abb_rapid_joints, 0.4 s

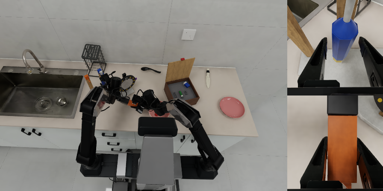R joints 47 139 -78 -23 16 -22, 353 108 98, 33 76 -56, 94 -30 16, 34. L joints -18 125 -59 -32 50 -26, 484 311 152, 74 55 -38, 59 -81 -1, 43. Camera -172 47 1051, 53 0 -85, 2 -100 2
T_ROB_R: MoveAbsJ [47.4,138.5,-77.9,-22.8,16.1,-21.9], vmax, fine, tool0;
T_ROB_R: g_MoveTo 33.9;
T_ROB_L: MoveAbsJ [-18.2,124.7,-59.5,-32.4,49.5,-25.9], vmax, fine, tool0;
T_ROB_L: g_MoveTo 42.9;

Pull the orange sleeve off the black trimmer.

T_ROB_R: MoveAbsJ [41.1,134.0,-69.2,-32.0,23.2,-31.4], vmax, fine, tool0;
T_ROB_R: g_MoveTo 0.0;
T_ROB_L: MoveAbsJ [-19.9,122.8,-58.3,-32.5,50.8,-27.1], vmax, fine, tool0;
T_ROB_L: g_MoveTo 44.4;
